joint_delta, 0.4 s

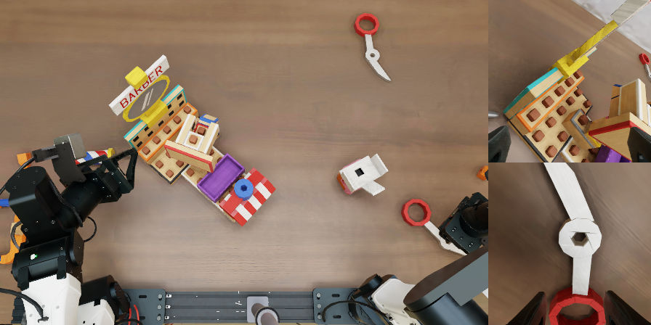R joints -51 86 51 -55 -1 84, 150 -428 61, 2 1 -100, -70 71 -1, 41. L joints 17 41 24 -17 35 -19, 265 225 170, 81 -36 -46, -4 -82 57, 79. Camera 32 -2 896, 29 -1 -96, 0 -100 1

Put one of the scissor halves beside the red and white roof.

R499497500490505499501 L500500500500500500501
